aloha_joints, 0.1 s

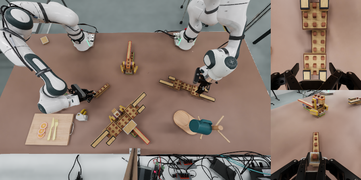R joints -34 57 50 -92 -5 107 -123, 541 -334 84, -51 49 -71, 70 71 -1, 31. L joints -45 14 42 -138 -16 148 121, 501 521 92, 1 1 -100, -93 37 -1, 89. Camera 827 28 939, -34 -2 -94, 0 100 -2
[-0.793, 0.243, 0.735, -2.404, -0.271, 2.590, 2.107, 1.00, -0.593, 0.987, 0.872, -1.610, -0.082, 1.860, -2.139, 0.35]

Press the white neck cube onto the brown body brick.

[-0.793, 0.243, 0.735, -2.404, -0.271, 2.590, 2.107, 1.00, -0.587, 1.008, 0.871, -1.589, -0.081, 1.849, -2.149, 0.00]
